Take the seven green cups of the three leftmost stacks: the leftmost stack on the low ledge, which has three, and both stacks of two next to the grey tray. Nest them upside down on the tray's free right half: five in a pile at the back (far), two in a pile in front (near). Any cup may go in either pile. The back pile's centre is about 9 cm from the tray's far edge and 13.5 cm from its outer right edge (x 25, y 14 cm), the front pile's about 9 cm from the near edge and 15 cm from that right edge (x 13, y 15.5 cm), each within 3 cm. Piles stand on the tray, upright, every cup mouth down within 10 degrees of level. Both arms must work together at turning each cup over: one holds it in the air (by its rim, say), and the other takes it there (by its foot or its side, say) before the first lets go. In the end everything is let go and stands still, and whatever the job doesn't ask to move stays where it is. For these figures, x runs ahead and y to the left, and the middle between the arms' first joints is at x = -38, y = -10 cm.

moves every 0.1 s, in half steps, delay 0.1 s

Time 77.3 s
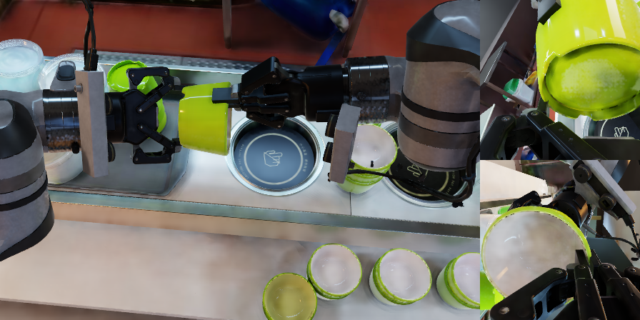C561 R488612341401514505486401501012e577569225 L483631348592529525497571429082e388572226

R500500504502502500519 L498504500
R500496506502502500510 L498510498
R503492508 L496512498
R500492506 L496512498
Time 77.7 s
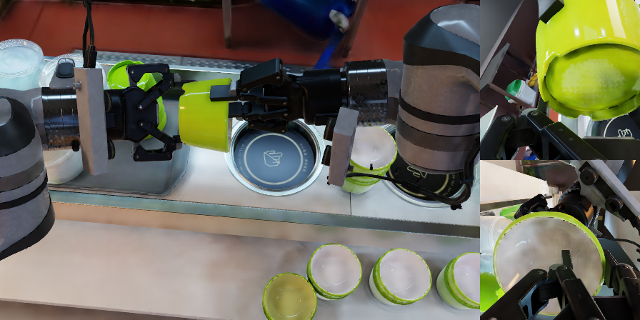C561 R488613340401515505486401502036e577569225 L483629348592528526498571430082e388572226

R500492504 L496512498
R500492504 L496512498
R500490504 L496512498
R500492504 L496512498
R500494502 L496510498
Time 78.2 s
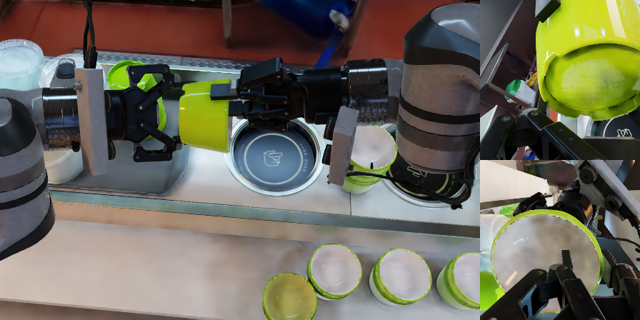C561 R488613341401515505485401501036e577569225 L483630348592529525497571430082e388572226

R518494501 L460506507498500506490
R536494499 L425502514499500510490
R567510487499500492500 L395502541494494529490
R592530469499498482500 L381498562492488547490
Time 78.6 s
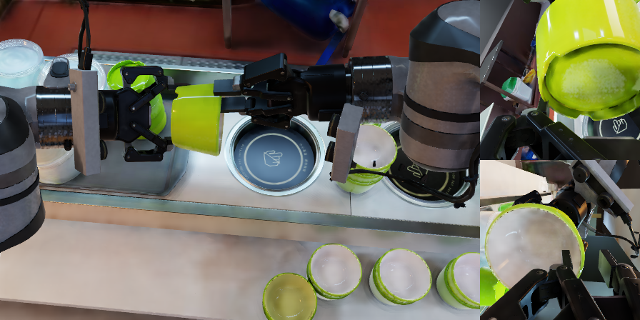C561 R490612342401515507485401500036e577569224 L477633350591534525492571430082e388572226

R577578438495496460500 L399494586489484567490
R553618411491496443500 L422492607488480579490
R528646393488498431500 L439496617487478583490
R515660390490502423500 L446504627489476583490
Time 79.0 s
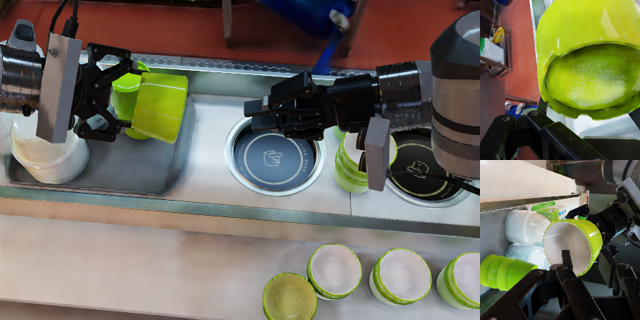C561 R501625335408538505462408500036e578570217 L458635360568568527469560426082e394571228

R515666390492504420500 L444510633488476581490
R522668394493504418500 L440510633490478579490
R528670397493506418500 L440508631490478579490
R532670401493506418500 L440502629490478577490
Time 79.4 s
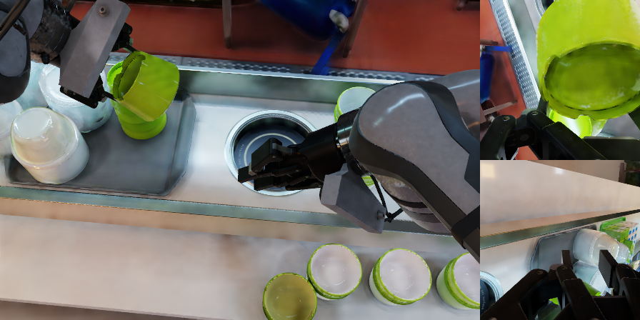C561 R501649320431572503428430501036e575572207 L446639376527592529453539421082e403569241

R534670403493506418500 L442500629490478577490
R537670407495506418500 L446496629492478575490
R539670411495508416500 L450496626492480571490
R539668413495508416500 L456498624493480567490
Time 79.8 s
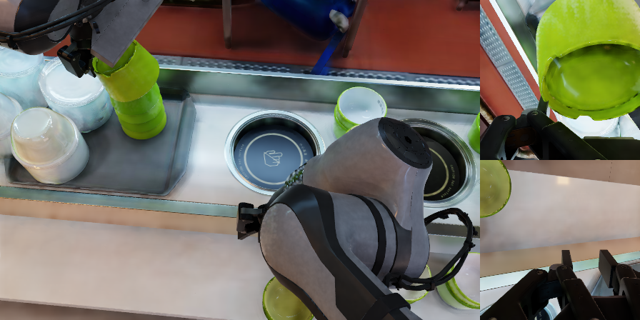C561 R502673306465594501406465502036e569575201 L433641390483596524448512415082e408570259

R538658419496506422500 L474520604496484550490
R532648427496506428500 L491540587499486536490
R528620446495506442500 L516552551503492512490
R521594460492506456500 L534550523504496496490
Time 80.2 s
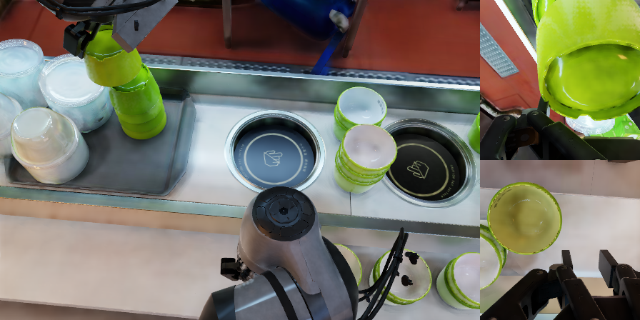C561 R506695294503600502400503503036e562576201 L426648402459589519452496412082e409574276

R514558479492506475500 L537524509505498492490
R507530491493506487500 L535500505509498491490
R504514500494504494500 L532492503509498491490
R504508500494504496500 L532490501507500493490
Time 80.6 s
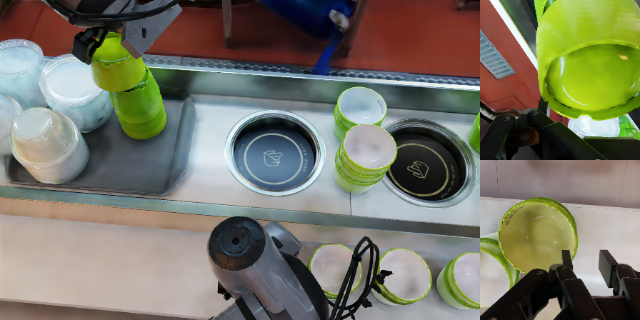C561 R507701291512599501401512504036e557575206 L427652403459590518453496412082e410575280

R504506500496504496500 L530490502507500493490
R506506498496504496500 L530490502507500493490
R506506498496502496500 L526492498506500494490
R504504496 L518494497504498496490
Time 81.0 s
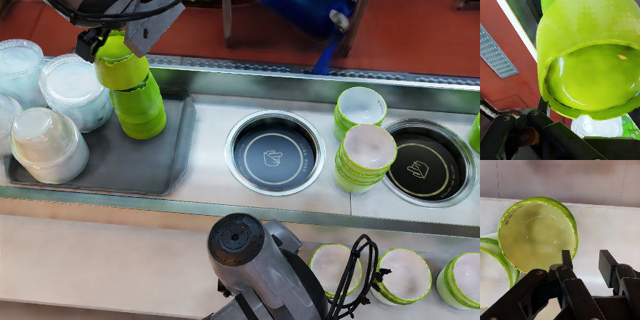C561 R507701291513599501401513505036e557575207 L429651403461590520452499412082e410575280

R502502496 L509498493
R502500496 L504502496
R502498496 L500504496
R502498496 L500504498
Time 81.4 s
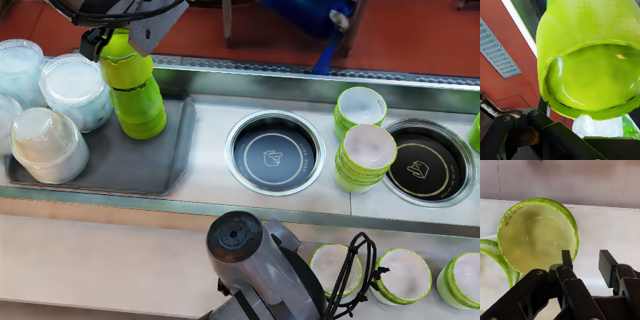C561 R507702291513599499401513505036e557574209 L431651403462590521453501412082e410575279

R502498498
hold
hold
hold
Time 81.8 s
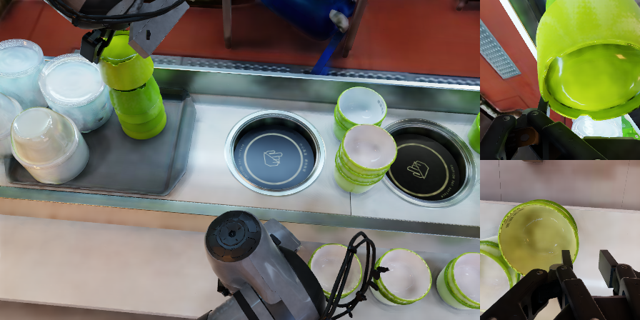C561 R507702291514599499401514505036e556574209 L431651403462590521453500412082e410575279

R504520502 L498512502
R506540502 L498524502
R508564501 L498538500
R508580501 L498548502
R510582499 L498548502
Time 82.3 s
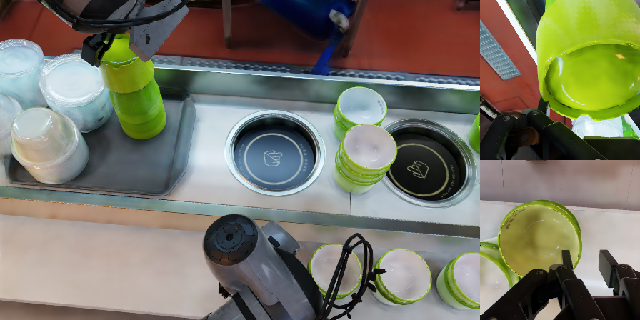C561 R509707291516599499401516505036e555574213 L431655402462590521453501412082e410575279

R508578497 L498546506
R502560498 L499536508
R498544498 L499528510
R496528498 L499518510
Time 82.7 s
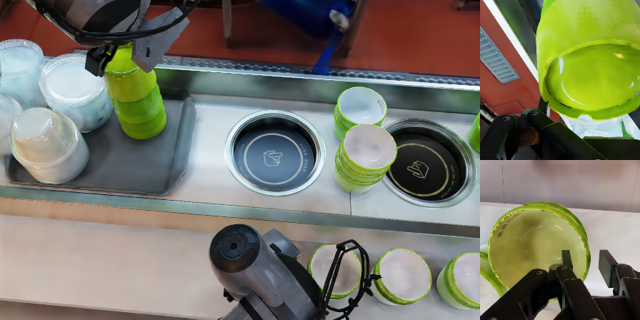C561 R510716291516599498401516505036e554572222 L431660401463591520454501411082e410575279

R496518498 L499510512
R498514498502500504465 L499506512502502504514
R498510500504500504465 L499504512502502504507
R498510502504500504468 L499504512502502504507
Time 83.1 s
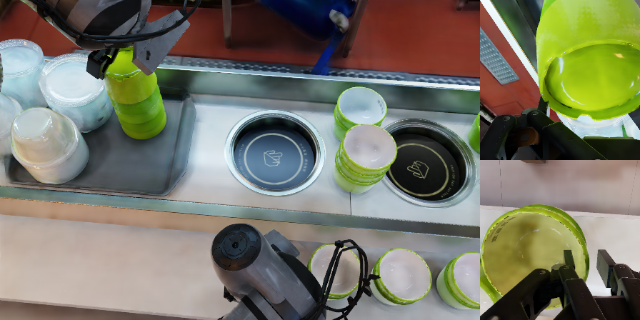C561 R510717291516599497401516505027e554572225 L431661401463591520454501411084e410575279

R498508502504500504478 L497504512
R502508500502500502488 L497504510
R504508498502500502495 L499506508
R504508498502500502495 L501506508
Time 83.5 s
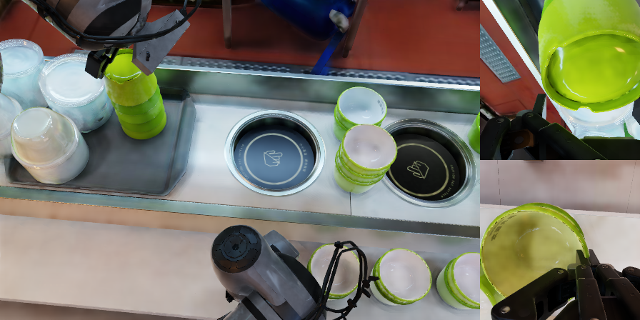C561 R509717291515599499401515506005e554572225 L430661402462590521453501412089e410575280

R504508498502500502495 L502504506
R504508496 L502500504
R504508496 L500498504
R504508496 L500496504
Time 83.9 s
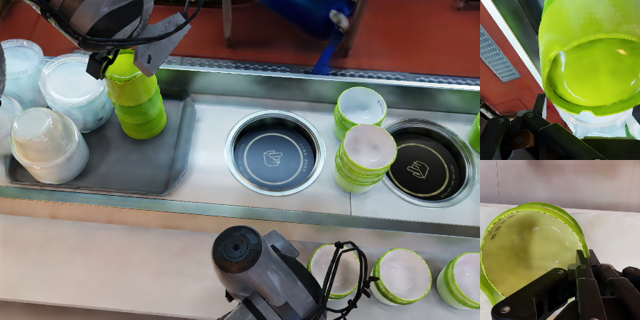C561 R509717291514599499401514506005e554572225 L430662402462590521453501412089e410576280

R504508496 L500496504
R504472496 L500464504
R504436496 L498434502
R504384496 L496404498
R504340498 L491384493
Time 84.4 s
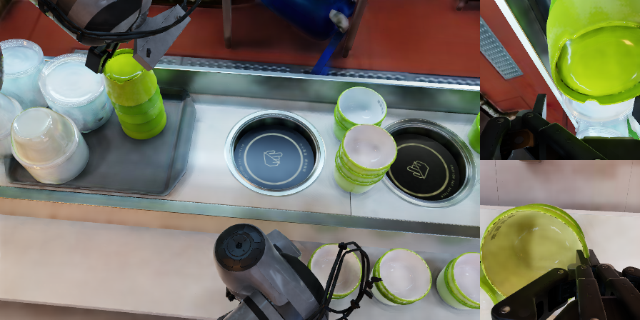C561 R510714291514599497401514507005e556572220 L430656405462590523454503411089e410575279

R490308501505496512495 L509402461496506478500
R476292500506494528495 L527426434496512456500
R463294495506494552495 L539458405499516436500
R455300492506492572495 L539476389504518425500
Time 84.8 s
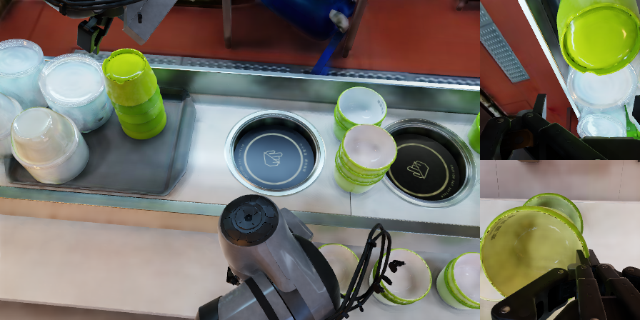C561 R508689294505600500401505509005e563576202 L435643402478594524453511413089e409573272

R452308496505492586495 L536486375508518421500
R452316500505490592495 L535488367510518421500
R456330522505490590495 L537488365512518421500
R455340542505490588495 L541486366514516421500
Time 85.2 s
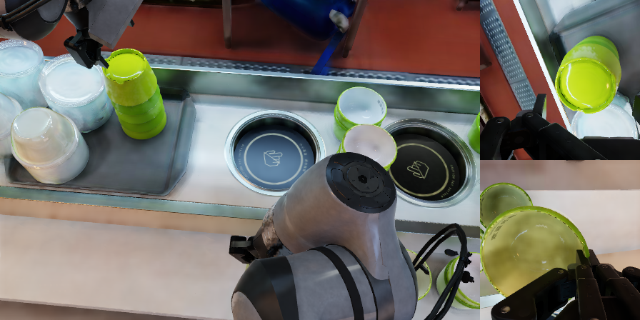C561 R503666298469595504405469509005e573580191 L443639390515595526454530416089e406569256

R455348566505490584495 L546486368516516420500
R453350588505490582495 L550484370516516418500
R448346606507490582495 L550484372516514418500
R445342619507490582495 L550482374516514418500
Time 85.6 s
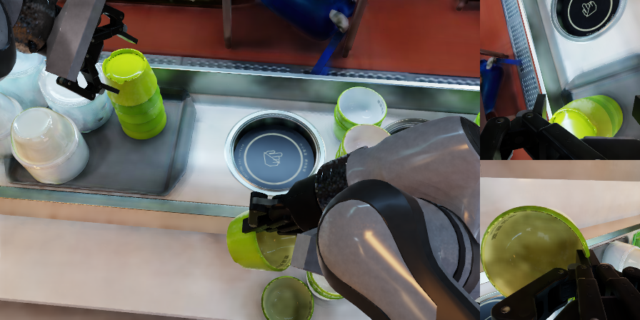C561 R499643310431572506428431507005e581578194 L451636373559576527468553422089e400569238

R444344625506490580495 L554482375516514418500
R444344629506490580495 L558480373515514417500
R445356621506490576495 L575482388515512431500
R449366616508490572495 L591484404513510443500
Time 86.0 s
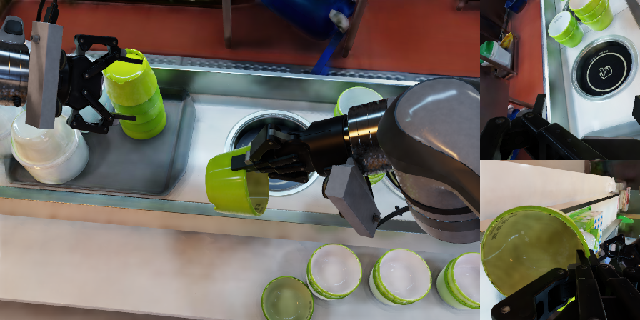C561 R494625328410542508458409506005e583572209 L460634359585545526487566426089e393571229

R457400594509490559495 L587488431511506463500
R464428573510492547495 L574490452508504479500
R472446546509492533495 L540494473507500489500
R478452524508494523495 L517496487508498495500
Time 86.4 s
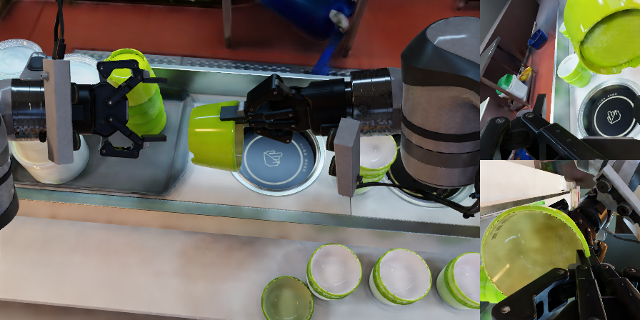C561 R490619340403522507478403505005e581569222 L473633351592532522494568427089e389572226

R483448509509494517495 L503498492508496495500
R486444503509494515495 L498498494508496497500
R488444501509494515495 L498500494508496497500
R490446499509494515495 L497500492506496498500
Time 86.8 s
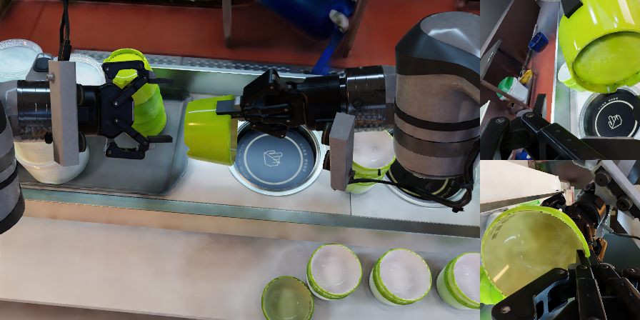C561 R489617341402519507481402504005e580569225 L473632351592531523494569428089e389572226

R492458501507496511495 L497500490506496498500
R496476500505498508495 L497500490
R498490500 L497500492
L498498496
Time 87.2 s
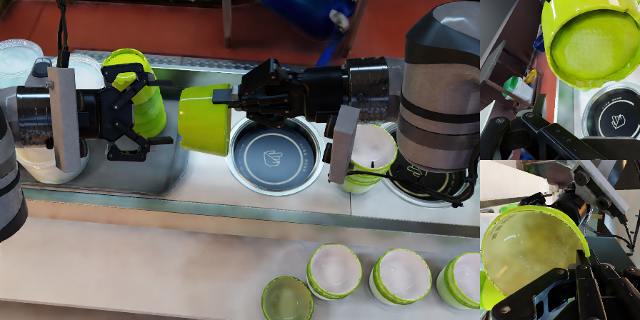C561 R488612341401514506486401501005e581569226 L473632350592530525496571429089e388573225

hold
L498500504
L498502504
L498502504
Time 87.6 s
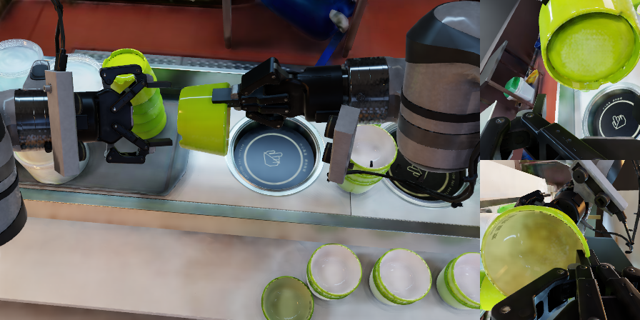C561 R488612341401514506486401501005e581569226 L473632349592530525496571430089e388573224

L500502504
L500502504
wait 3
L519506507
L535512511
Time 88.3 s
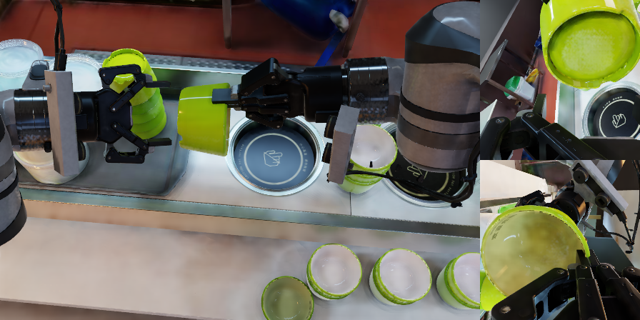C561 R488612341401514506486401501005e581569226 L473632349592530526497571430089e389573224

L551508508
L561504507
L554490498
L543478491
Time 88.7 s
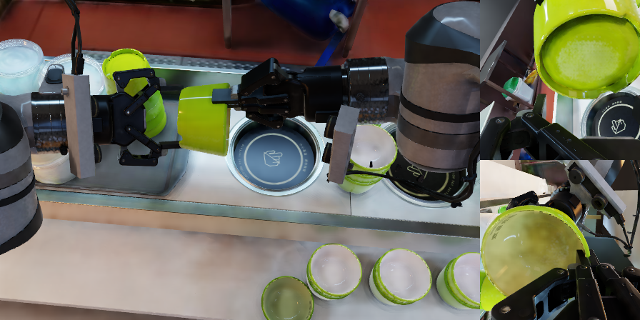C561 R488612341401514506486401501005e581569226 L480634349592530525496570429089e390572226

L526478494
L514480497
L506482500
L504484500
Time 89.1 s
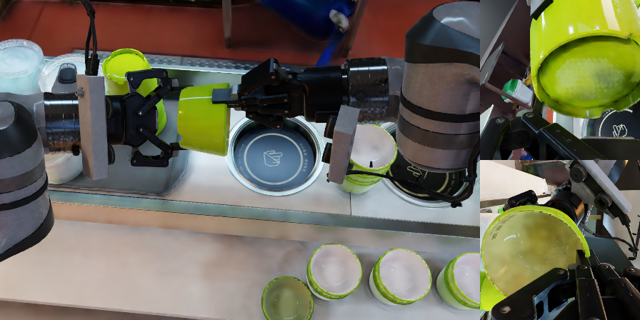C561 R488612341401514506486401501005e581569226 L482633348592530525495571430089e391572226

L504484500
L504484500
L504486498498500498460
L504490498498500498460
L500494500498500498460
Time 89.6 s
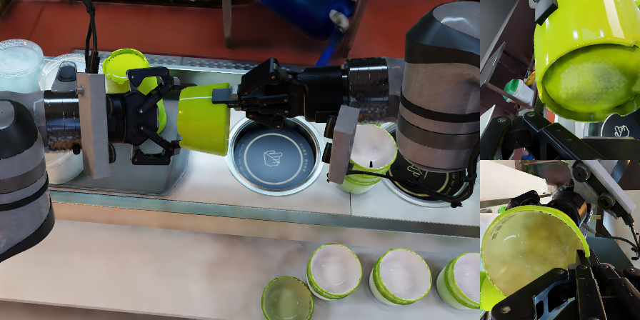C561 R488612341401514506486401501005e581569226 L483632348592530525496571430083e390572226

L500498498498500500460
L500498498498500500460
L500498498498500500460
hold
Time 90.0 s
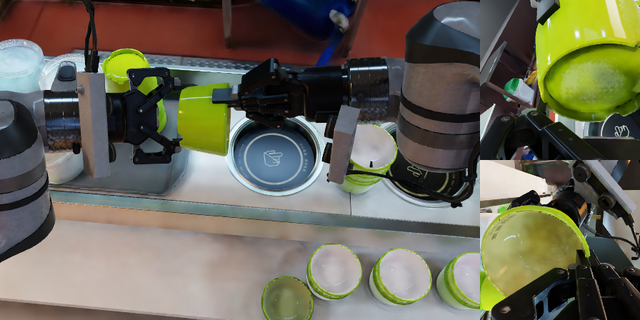C561 R488612341401514506486401501005e581569226 L483632348592530526496571430083e390572226

L500496498
L500496498
hold
hold
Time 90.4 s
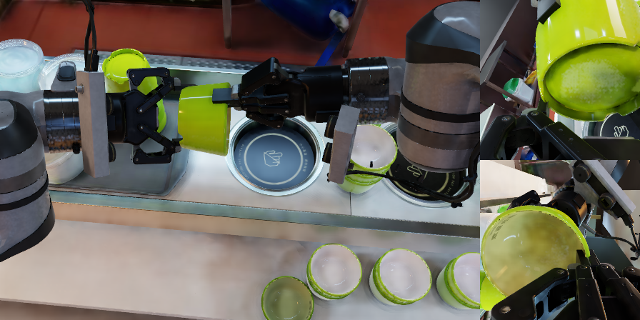C561 R488612341401514506486401501005e581569226 L483632348592530526497571429082e390572226

hold
hold
hold
hold
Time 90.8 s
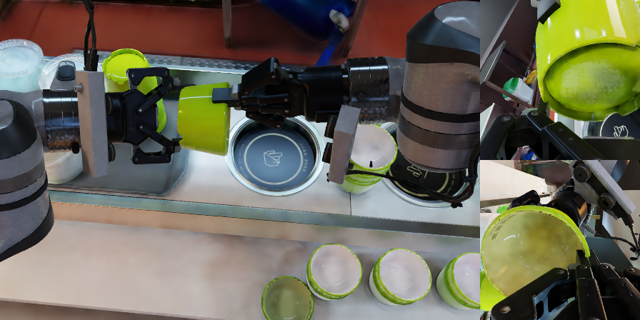C561 R488612341401514506486401501005e581569226 L483632348592530525496570429082e389572226

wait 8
R500504500500500498531
R500504500500500498531
R500502500500500498528
R500498502500500500519 L498506500
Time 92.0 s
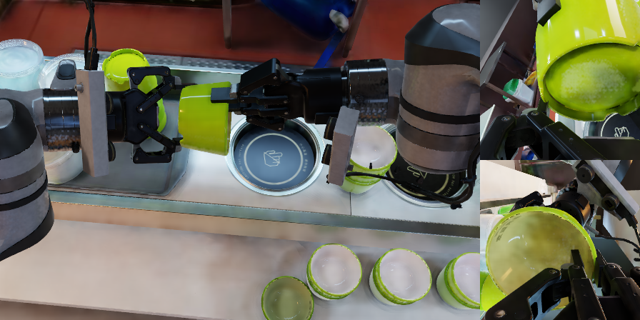C561 R488613340401514505486401501026e581569226 L483630348592530525496571430082e389572225

R502494506502500500510 L496510502
R502494506 L496512502
R502494506 L496512502
R500494504 L496512502
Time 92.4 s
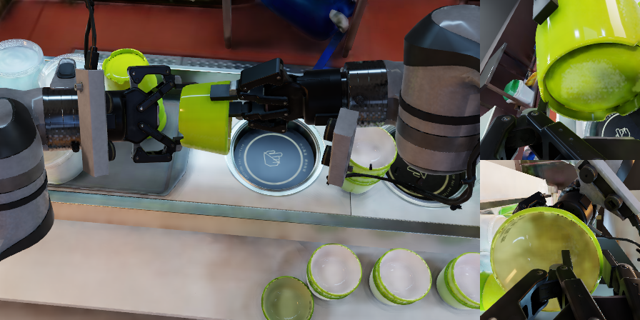C561 R488613340401514505486401502036e581569226 L484630348592530525496571430082e389572225

R500494504 L496512502
R500494504 L496510502
R500496502 L496506502
L496502502
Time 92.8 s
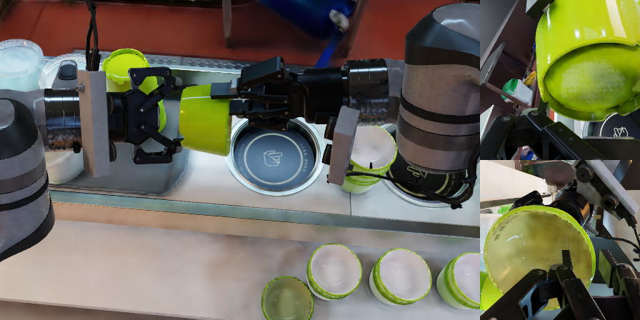C561 R488612341401514506486401501036e581569226 L483631348592530525496570429082e389572226

hold
R512500499 L462500505502502504490
R524498500 L426500508505504510490
R554496496498500498500 L397510520510508529490
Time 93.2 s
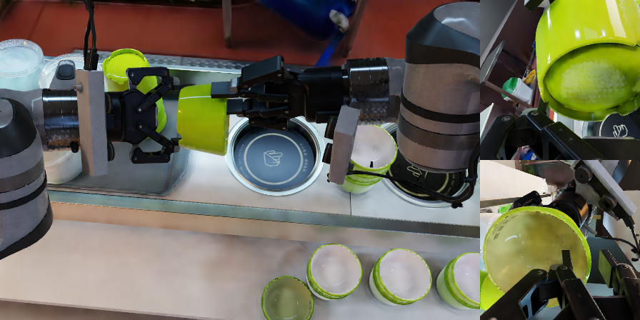C561 R489613341401514506486401500036e581569225 L480632349591532525494571430082e390572225

R575494488498500496500 L384514527516512549490
R573530464497498482500 L405524536522516568490
R559566441493498468500 L429530544524520580490
R534602419491498457500 L444538551525522582490
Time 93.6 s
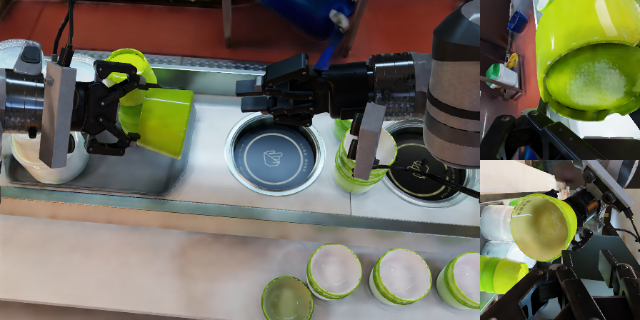C561 R500616341403523506477403499036e582569223 L462638353579556523467571438082e392572225

R517620412490500449500 L450548558525520584490
R509630411492502444500 L447554566525518582490
R507634413493504442500 L443556569527518582490
R511636415493504440500 L441552569526518580490
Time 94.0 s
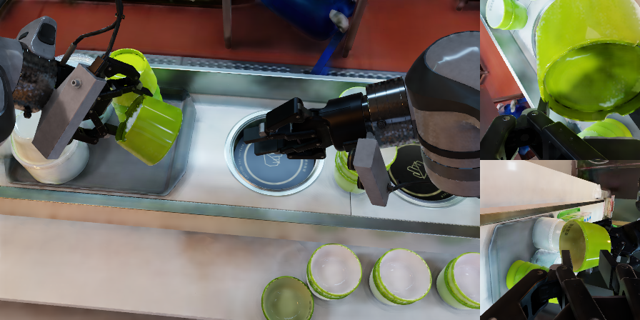C561 R501632332411546504454411500036e582570216 L453646358555580523436558450082e397571227

R516636418493506440500 L441550569526520580490
R518636420493506440500 L443546567526520578490
R518636422495508442500 L443544567528520578490
R520636422495508442500 L447544566526520574490
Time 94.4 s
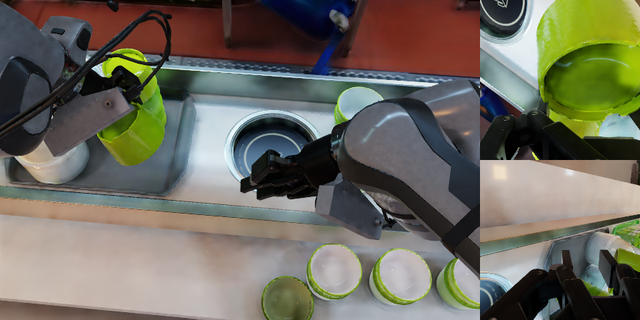C561 R502655320433574502426433502036e579571210 L440657366515594531410526465082e405570233

R522638422495506440500 L451546564526518570490
R524638424495506440500 L466566555520514551490
R524638426497506440500 L478586546515512533490
R524638428497508440500 L495600533509508511490
